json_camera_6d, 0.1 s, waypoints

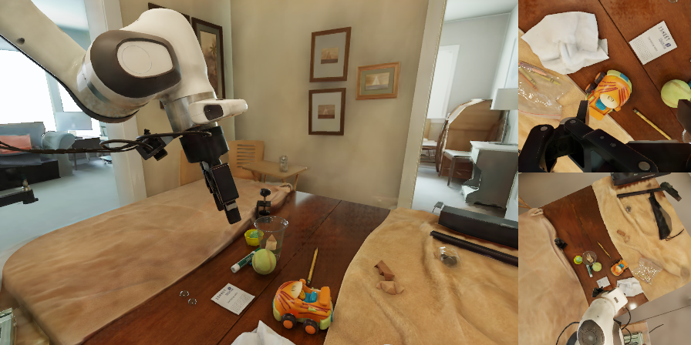R -56 81 471, 28 94 21, -36 -10 93, 88. Camera 440, 0 -96 -27
{"arm": {"position": [-0.056, 0.081, 0.471], "rotation": [-0.893, 0.330, -0.306, -0.355, -0.099, 0.929], "gripper": 0.088}}

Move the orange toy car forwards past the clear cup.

{"arm": {"position": [-0.007, 0.109, 0.487], "rotation": [-0.939, 0.321, -0.120, -0.173, -0.139, 0.975], "gripper": 0.088}}
